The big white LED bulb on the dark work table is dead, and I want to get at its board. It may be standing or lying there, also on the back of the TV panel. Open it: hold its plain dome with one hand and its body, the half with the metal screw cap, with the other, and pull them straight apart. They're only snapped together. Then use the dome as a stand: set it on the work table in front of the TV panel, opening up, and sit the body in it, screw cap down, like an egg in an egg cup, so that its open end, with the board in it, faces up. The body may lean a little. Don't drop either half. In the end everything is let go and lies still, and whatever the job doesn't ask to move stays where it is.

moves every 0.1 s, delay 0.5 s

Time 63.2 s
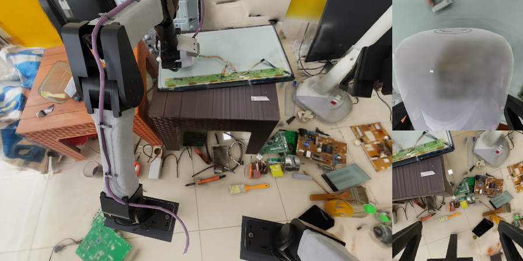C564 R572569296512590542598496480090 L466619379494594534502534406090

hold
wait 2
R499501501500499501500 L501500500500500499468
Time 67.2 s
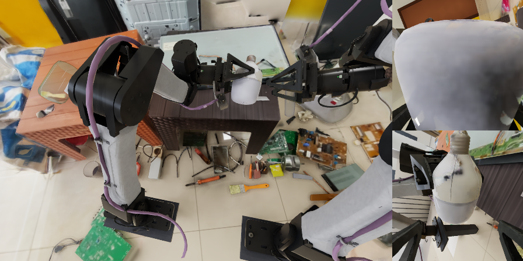C564 R543599322413544522549581532090 L532601342599496486509594533078

R499499498
hold
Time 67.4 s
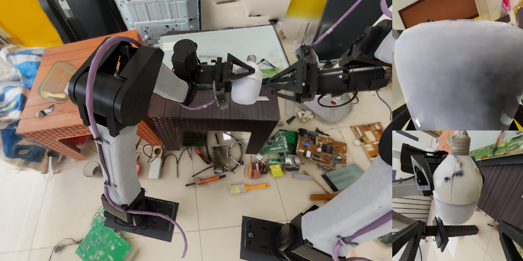C564 R543599322412542522548582533090 L532600342599496486509593535078

hold
hold
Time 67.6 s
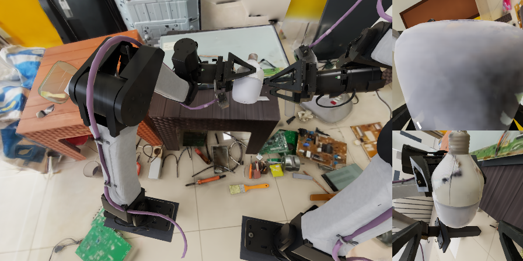C564 R542599322411540522545583532090 L532599342599495485510592537078

hold
hold
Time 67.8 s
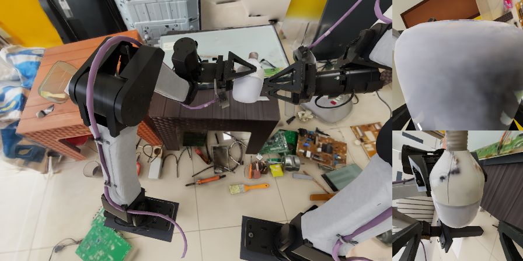C564 R541599321410539522544584531090 L533598342599495485511592538078

R497501501
R493502502
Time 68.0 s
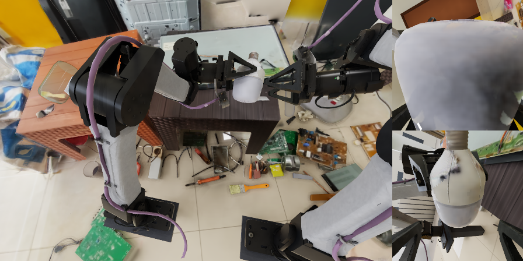C564 R541599321410539521544585530090 L533598342599494485511592537078

R485505504
R479507506500499499500
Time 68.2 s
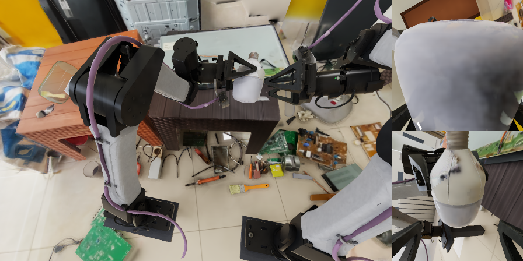C564 R541599321410539521544585530090 L533598342599494485511592537078

R478505508
R479501510503501499500
R484498510504502499500
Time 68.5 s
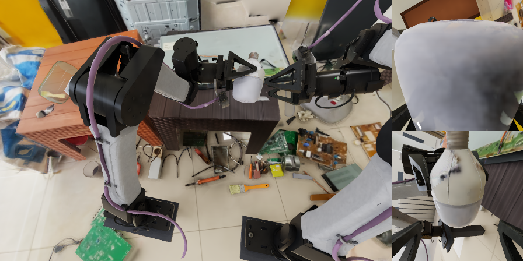C564 R541599321410539521543585530090 L533598342599494485511592537078

R487495510505502499500
R490493511506502499500
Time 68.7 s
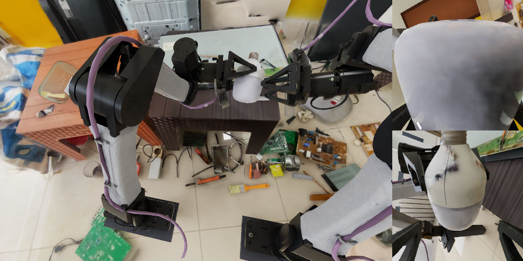C564 R538601321410539519543586528090 L533598342599494485511592537078

R490493510506502499500
R493494508506502498500
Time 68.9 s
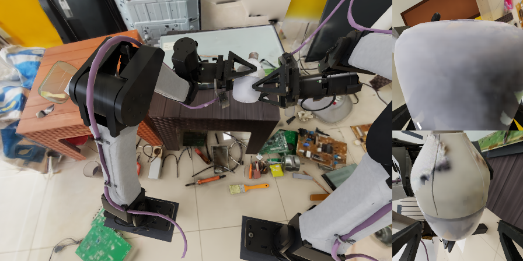C564 R535603321409539516542587527090 L533598342599494485511592537078

R495493507506502498500
R498492506506502498500
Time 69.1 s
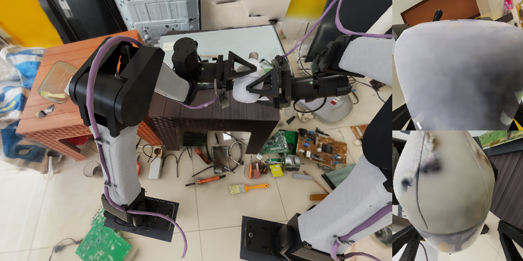C564 R531605322409539515542587525090 L533598342599494485511592537078

R500492506506502498500
R501492505505502498500
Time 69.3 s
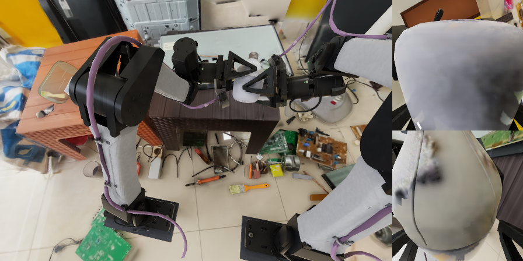C564 R529605323409539516542587526090 L533598342599494485511592537078

R502491504505501498500
R502491504506501498500
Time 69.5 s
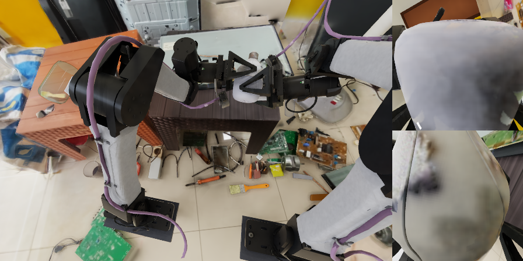C564 R527606323409539516542587525090 L533598342599494485511592537078

R502491504506501498500
R502492503505501498500
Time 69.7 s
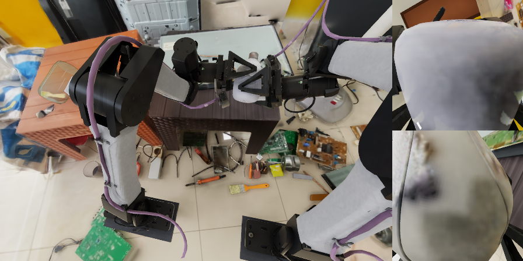C564 R527606323409539516542587525090 L533598342599494485511592537078

R502494502503501499500
R501499501
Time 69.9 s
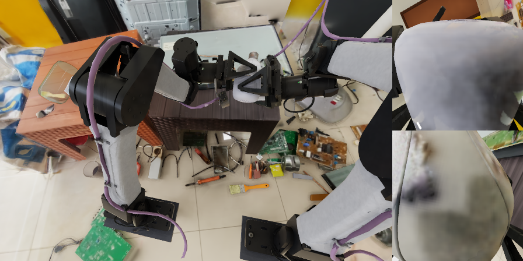C564 R526606324409539517542587525090 L533598342599494485511592537078

R501502500
R501503499
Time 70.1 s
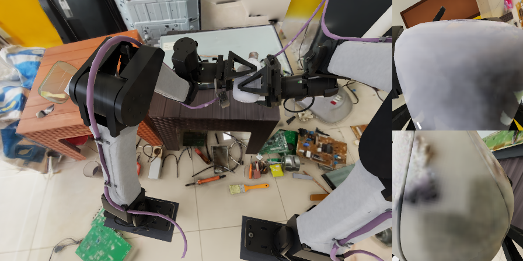C564 R526605324410539517543587526090 L533598342599494485511592537078

R501502499
hold
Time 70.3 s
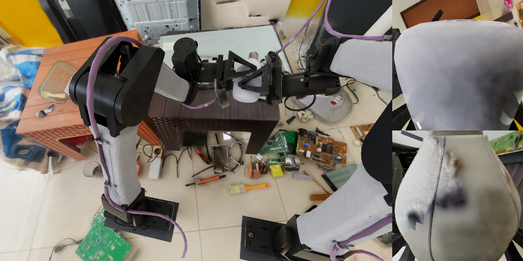C564 R527604325410539519543585529090 L533598342599494485511592537078

hold
hold
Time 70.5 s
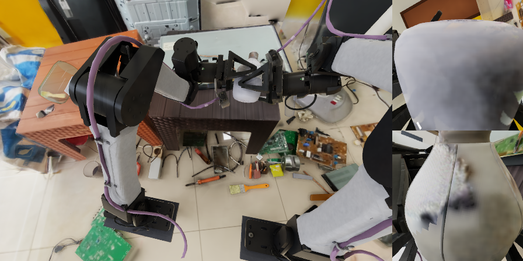C564 R527603325410539520544585529090 L533598342599494485511592537078

R500501500500500499468
R500501500500500499468
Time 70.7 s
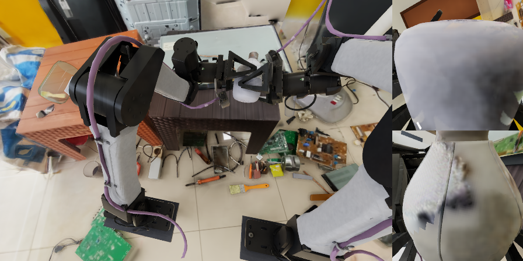C564 R527603325410539520544585529090 L533598342599494485511592537078

R500500500500500500483
R500500500500500500484
R500500500500500500484
R500500500500500500484
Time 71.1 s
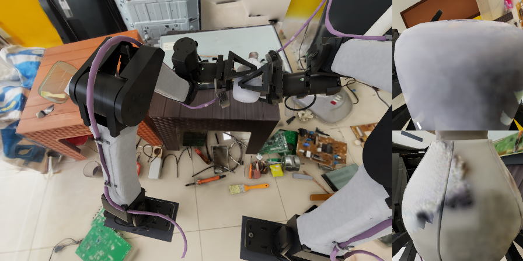C564 R527603325410540520544585529083 L533598342599494485511592537078

hold
hold
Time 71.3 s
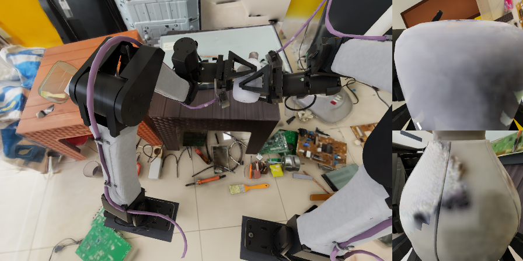C564 R527604325410540520544585529075 L533598342599494485511592537078

R499501497 L500499503
R499502495 L501498506
R498503492 L501496509
R498503489 L501493513
R498504487 L500492516
R498505484 L498491520500496500490
R498507482497498499490 L496492524500494500490
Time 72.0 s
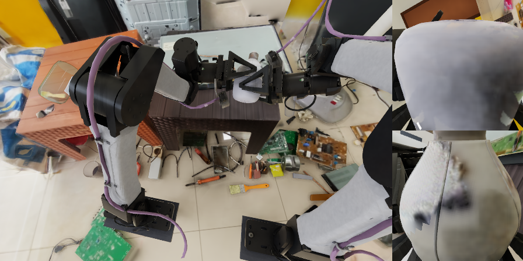C564 R527604324410540520544585529074 L533598342599495484511592536078

R499508480496498499490 L494492528499492499490
R499509480496498499490 L493492530499490499490
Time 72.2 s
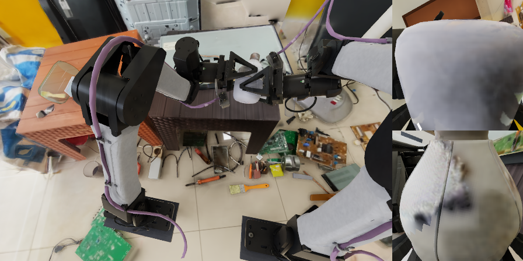C564 R527604324410539521544585529074 L534599341598495482512592536078

R500505485498499499490 L492496524498492500490
R500500492 L496500513497495500490
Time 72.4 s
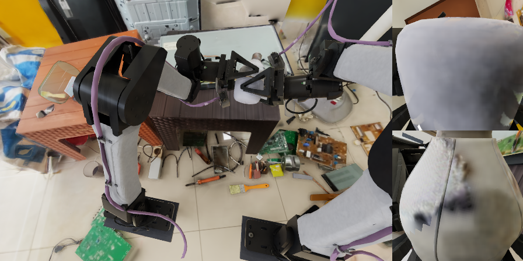C564 R527604324410538522544584531074 L534598341597495478513592537078

R501497496 L499502508497497500490
R501496498 L498502507497497500490
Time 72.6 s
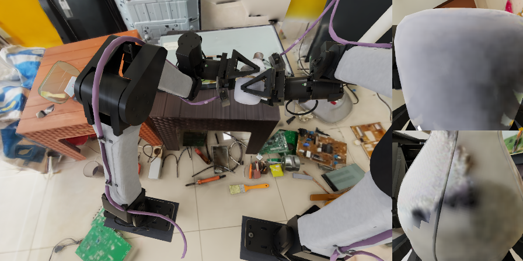C564 R527604322410538522543585531074 L535597342597495477513592537078

R501497498 L498501506498497500490
R501497498 L498500506499497500490
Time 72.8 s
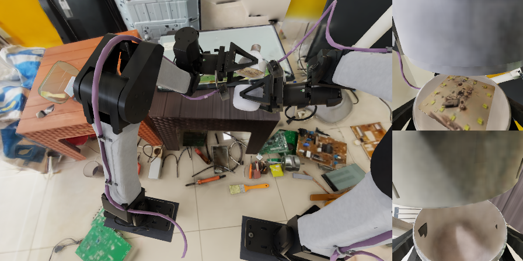C564 R527606319410539520543586528074 L533595346598495481512591539078

R501497498 L498499506
R501498498 L498499505
